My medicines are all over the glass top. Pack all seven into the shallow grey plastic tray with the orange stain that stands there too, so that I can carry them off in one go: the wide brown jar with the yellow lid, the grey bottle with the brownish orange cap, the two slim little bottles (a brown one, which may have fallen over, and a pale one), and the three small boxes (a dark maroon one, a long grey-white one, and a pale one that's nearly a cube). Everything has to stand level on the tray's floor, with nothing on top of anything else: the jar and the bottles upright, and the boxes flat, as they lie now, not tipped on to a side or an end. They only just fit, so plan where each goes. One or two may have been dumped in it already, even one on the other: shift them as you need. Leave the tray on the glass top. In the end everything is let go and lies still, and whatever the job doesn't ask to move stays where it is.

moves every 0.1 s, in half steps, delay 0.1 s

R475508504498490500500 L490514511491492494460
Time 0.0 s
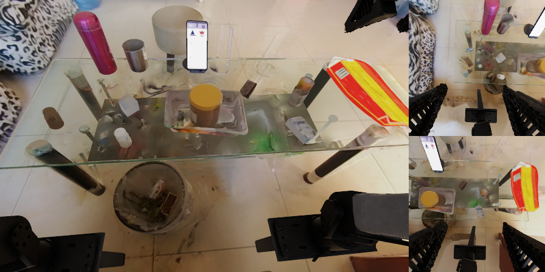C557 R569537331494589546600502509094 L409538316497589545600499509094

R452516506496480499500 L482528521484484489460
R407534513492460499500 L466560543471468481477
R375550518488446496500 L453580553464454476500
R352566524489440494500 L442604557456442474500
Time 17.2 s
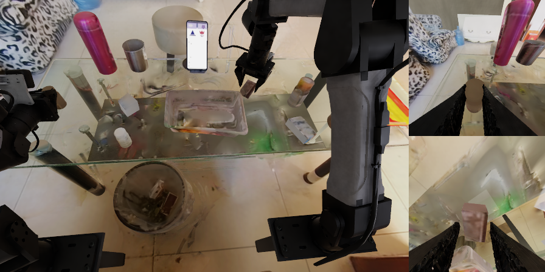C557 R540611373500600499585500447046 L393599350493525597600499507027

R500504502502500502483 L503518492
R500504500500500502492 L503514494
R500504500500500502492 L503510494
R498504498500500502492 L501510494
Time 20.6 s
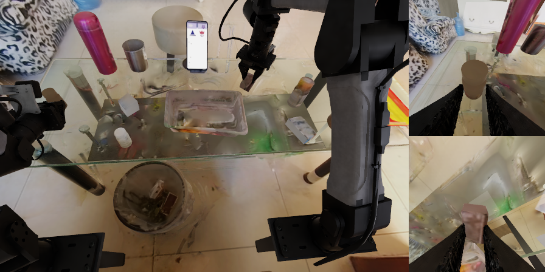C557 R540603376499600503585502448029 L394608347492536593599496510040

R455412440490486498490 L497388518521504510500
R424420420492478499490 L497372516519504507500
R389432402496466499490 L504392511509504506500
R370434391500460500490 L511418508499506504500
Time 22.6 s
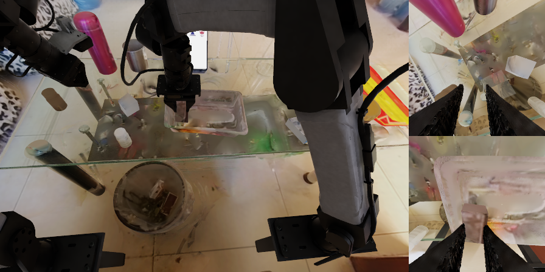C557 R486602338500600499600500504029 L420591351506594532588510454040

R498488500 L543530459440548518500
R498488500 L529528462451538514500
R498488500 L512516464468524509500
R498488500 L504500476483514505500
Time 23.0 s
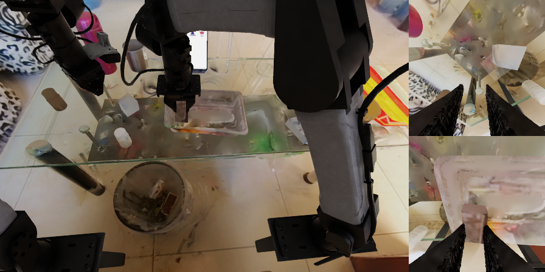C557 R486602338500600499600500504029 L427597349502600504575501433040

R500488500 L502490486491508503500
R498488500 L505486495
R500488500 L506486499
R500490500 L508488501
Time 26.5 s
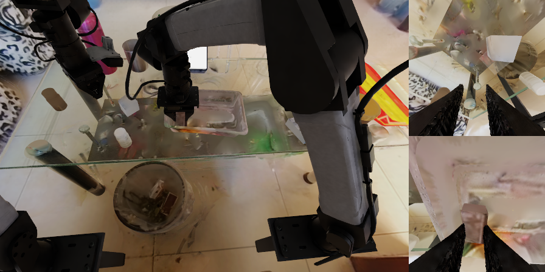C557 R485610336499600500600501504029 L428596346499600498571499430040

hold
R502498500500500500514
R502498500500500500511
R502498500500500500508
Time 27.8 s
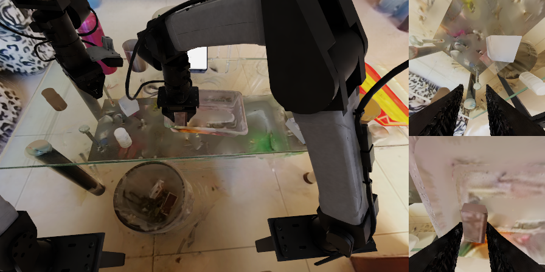C557 R486610336500600500600500504040 L428596346499600498571499430046

R512416500500496502500 L574508508502500498514
R529410499501492504500 L594512510
R577412490501480506500 L579520511500494500500
R615410493504472511500 L559528510500490500500
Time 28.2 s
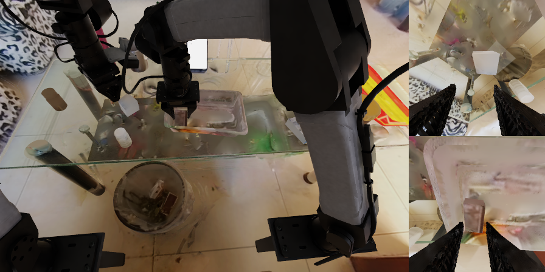C557 R487604336500600499600500507040 L440597347499600499568499427065

R657424492508466513521 L527520509500488500500
R664442499513460516521 L507512507502490498500
R662464503519456519512 L497504506502492498500
R653476509523456520500 L497504504502494498500
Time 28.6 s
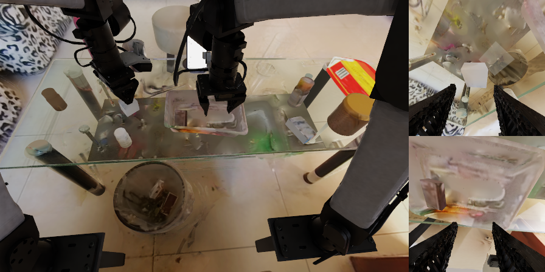C557 R514596332497600497599503517060 L445599347499600498570499428065

R650486513527458519500 L498504502
R650490515532462515500 L496504499
R652496515535466512500 L496504499
R651500517537468508500 L496504497
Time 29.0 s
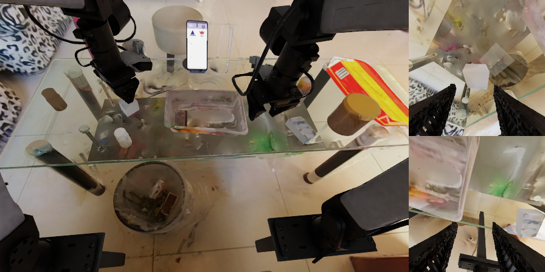C557 R543596330491600502596508528060 L446599348500600500570500429065

R639506519538472502500 L499504496
R627512519537472498500 L499504494
R589512525533474497500 L501502494
R562512529529476497500 L501502496
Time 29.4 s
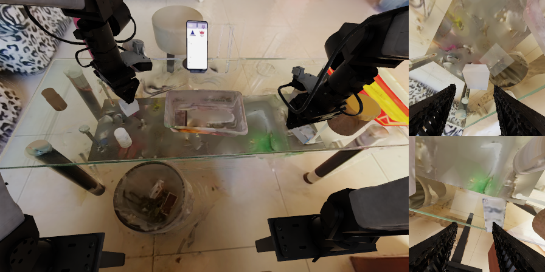C557 R567601327489599510594507532060 L446600348500600499571500429065

R529500531525480498500
R509492530520484499500
R500486526516490499500
R500486522514494500500
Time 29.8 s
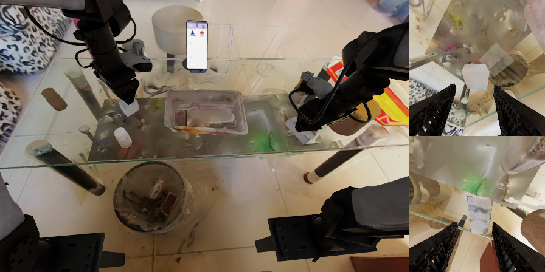C557 R572603329489598516592504540060 L446600348500600499571500429065

R501488518512496500500
R501488516510496500500
R500488512508498501500
R501490508506500501500
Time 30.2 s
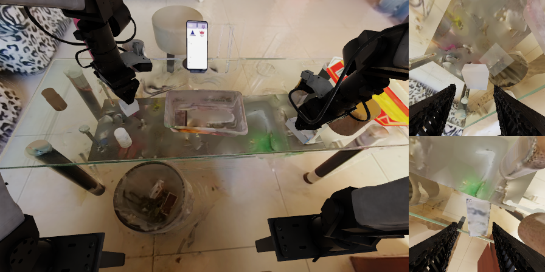C557 R572603330488598519591503542060 L446600348500600499571500429065

R501490506
R501492506
R501496504
hold
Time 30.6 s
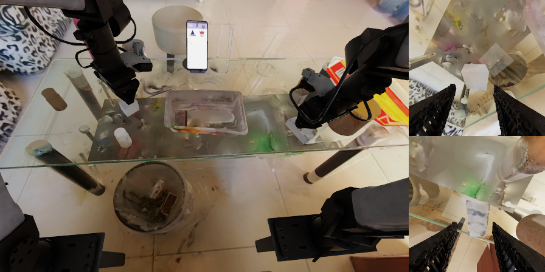C557 R572602331488597520591502542060 L446600348500600499571499429065

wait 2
L499508504500496500500
L499520508502492500500
L498534510502494500500
L498546510
L499546504
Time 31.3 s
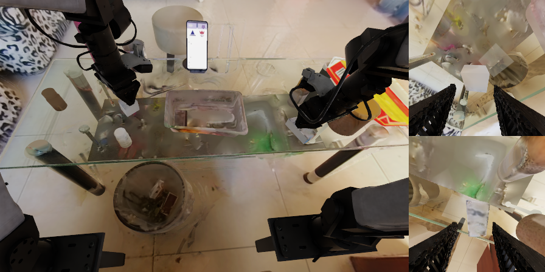C557 R572602331488597520591502542060 L446603348500600500572500431065

L498546498498498502500
L498532500
L499520506
L499514506
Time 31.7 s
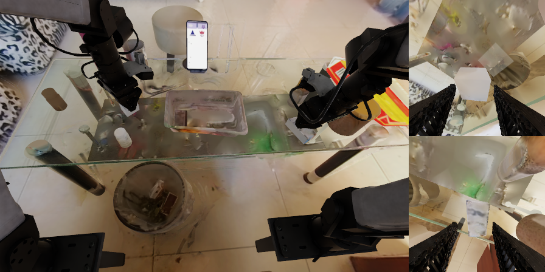C557 R572602331488597520591502542060 L446607347500600499572499431065

L497512504
L497512504
L498512502
L498512502498500502472
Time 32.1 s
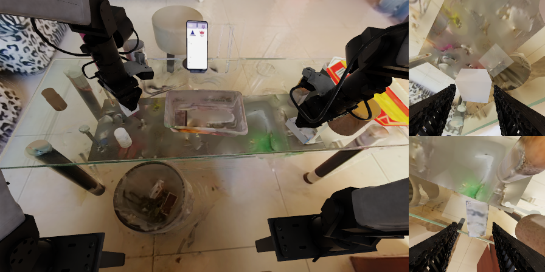C557 R572602331488597521591502542060 L446607347500600499572499431065

L498508502500500502472
L498502502500500500484
L498502502500500500492
L498502502500500500492
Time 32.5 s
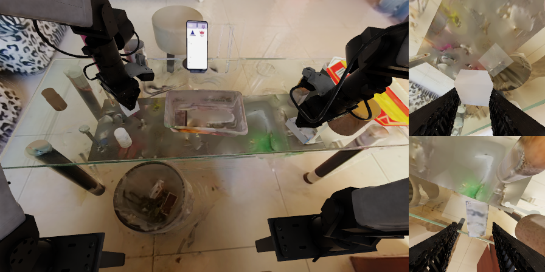C557 R572602331488597521591502542060 L446608347500600499572499431045

L498500502500500500492
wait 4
L498492502
L498484502
L498472502
L498460502
L508434501500494500490
L518414499500490502490
L563398496498468502490
L605392493498448502490
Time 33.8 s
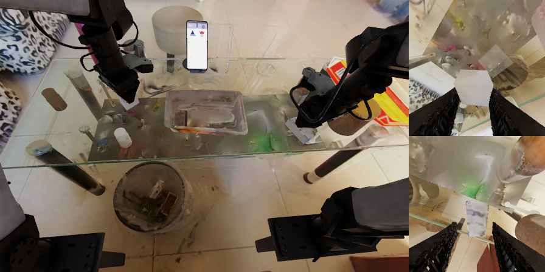C557 R572602331488597521591502542060 L447601350500600500575500434045

L654414487494426501490
L678444479490408500490
L657488471486400502490
L631516471486400502490
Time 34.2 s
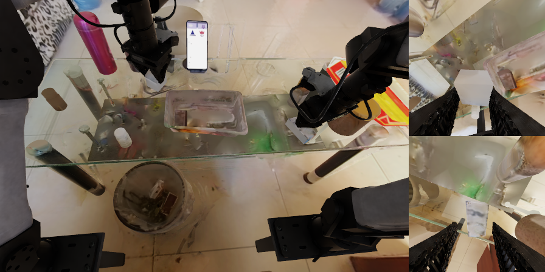C557 R572602331488597521591502542060 L472589355502600505591500459045

L576530470485420504490
L544534477489442504490
L515514480493464503490
L506496487498478502490
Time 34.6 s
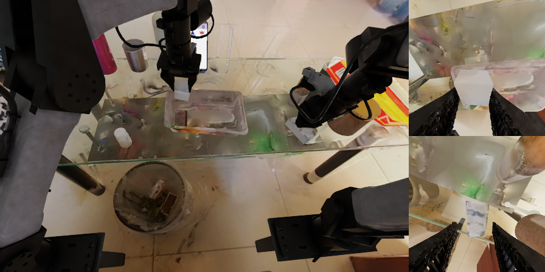C557 R572602331488597521591502542060 L487597352500600500600500492045

L504486490500490500490
L504486490
L504486490
L504486490
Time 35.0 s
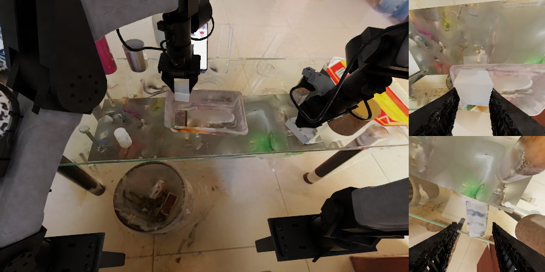C557 R572602331488597521591502542060 L487597352500600499600500499045

L501486492
L501486492
L501486492
L501486492
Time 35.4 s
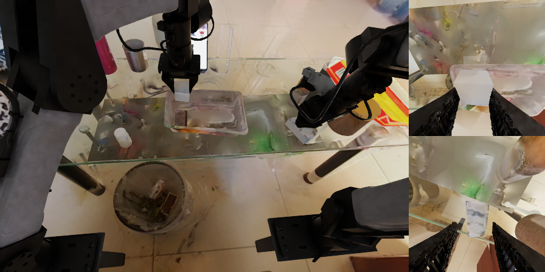C557 R572602331488597521591502542060 L487597352500600499600500500045

L501486494
L501486496
L502488498
L502488500
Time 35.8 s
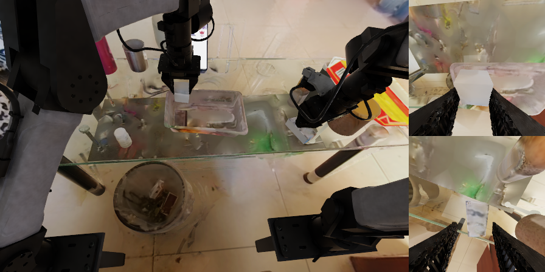C557 R572602331488597521591502542060 L486597351499600498600501500045

L502488500
L500488500
L500490500
L500494500
hold
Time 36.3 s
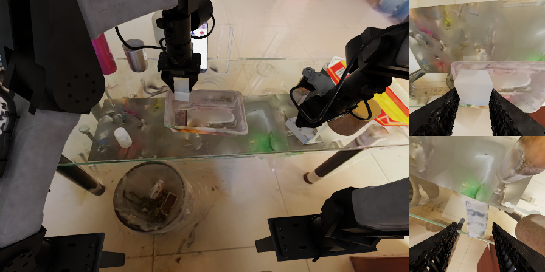C557 R572602331488597521591502542060 L487595351500600499600500500045

L500506500
L500506500
L500506500
L500506500
L500506500
L500506500
R507508507504500499500 L508514501500494500490
R513516516 L515522505502488498490
R512532516506500499500 L515534505502490498490
R508544513506498499500 L515542509505494497490
